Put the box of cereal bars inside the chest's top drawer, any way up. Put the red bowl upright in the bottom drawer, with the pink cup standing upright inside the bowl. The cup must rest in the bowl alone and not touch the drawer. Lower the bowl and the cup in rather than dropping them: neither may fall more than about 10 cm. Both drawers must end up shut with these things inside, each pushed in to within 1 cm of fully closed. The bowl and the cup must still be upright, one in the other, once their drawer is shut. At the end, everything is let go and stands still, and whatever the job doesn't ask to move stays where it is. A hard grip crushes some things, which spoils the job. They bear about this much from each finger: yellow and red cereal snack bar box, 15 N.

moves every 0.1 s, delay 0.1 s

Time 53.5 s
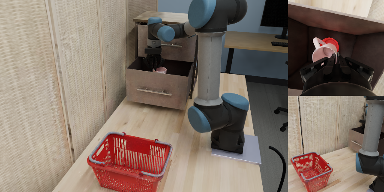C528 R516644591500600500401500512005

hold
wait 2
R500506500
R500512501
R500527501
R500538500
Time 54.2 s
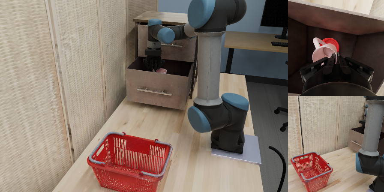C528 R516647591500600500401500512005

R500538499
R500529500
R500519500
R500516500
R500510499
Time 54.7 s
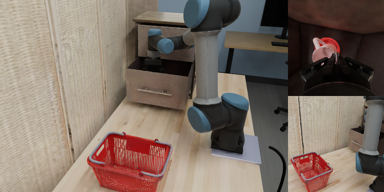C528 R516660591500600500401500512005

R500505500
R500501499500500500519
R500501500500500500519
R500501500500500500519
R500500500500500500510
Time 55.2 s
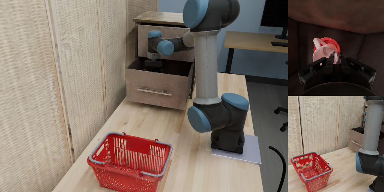C528 R516662591500600500401500512019

hold
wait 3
R500493500
R500487500
R499468500
R499455500
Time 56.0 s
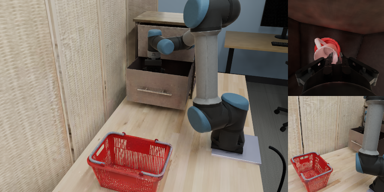C528 R516659591500600500401500512024

R499436501
R499429501
R499426499
R499429497502500500500
R497445484508502499500
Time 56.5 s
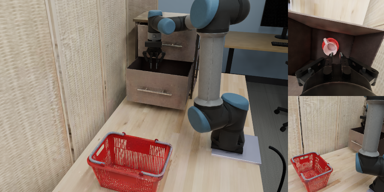C528 R516632591500600500401500512024

R494458473513504498500
R491479452521506496500
R490488441526508495500
R490498432530509494500
R489500433530509494500
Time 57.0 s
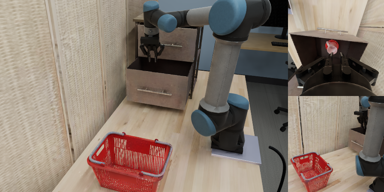C528 R513618573507596527402502521024

R491514445527507495500
R492526456525505495500
R496542475520502495500
R496550483518501495500
R500545500512500497500
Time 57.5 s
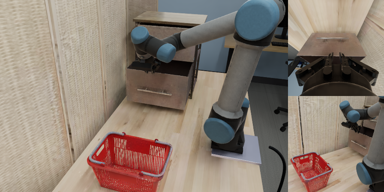C528 R509629553519578560405500530024

R502533508509500498500
R506516519503500499500
R507509522
R508502524
R507502522
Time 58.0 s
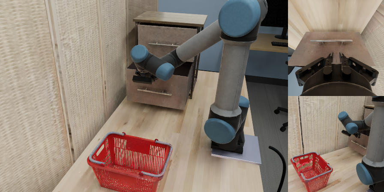C528 R511639559521571567405500530024

R509501528
R511502535
R514502544
R514501547
R514500550
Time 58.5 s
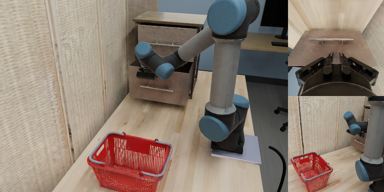C528 R515640571521571567405500530024

R514500550
R514500550
R514500550
R514500549
R514499548
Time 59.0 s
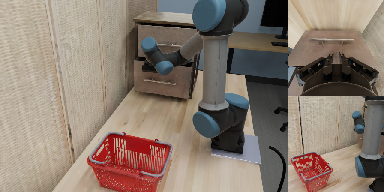C528 R522640595521571567405500530024

R511499540
R509499533
R506500524
R505499520
R503499512
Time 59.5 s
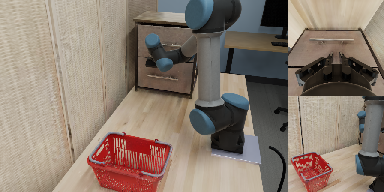C528 R527640610521571567405500530024

R501499506
R500499502
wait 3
R499495497
R497490492
R493476479501500500540
R490466468501499500540
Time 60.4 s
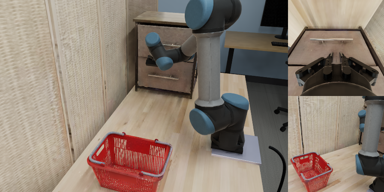C528 R527638611521571567405500530024

R488458460501499500540
R489459459500500500540
R491468469500500500538
R493477478500500500527
R496490490500500500516
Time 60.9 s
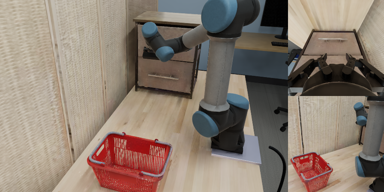C528 R523622596521571567405500530075

R498495495
R499498499
R499498499
R499498499
R499498499
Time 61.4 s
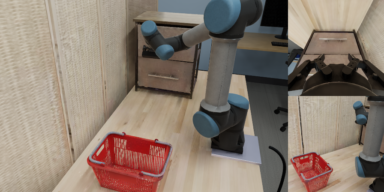C528 R522621594522571567405500530085

hold
hold
hold
hold
hold
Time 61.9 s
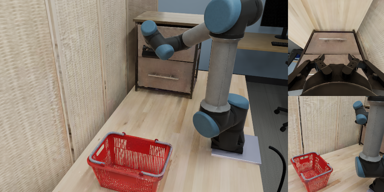C528 R522620594521571567405500530085

hold
hold
hold
hold
hold
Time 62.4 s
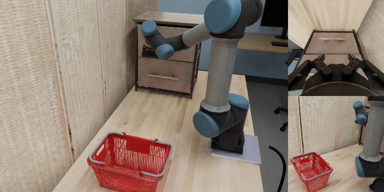C528 R522620594521571567405500530085

done
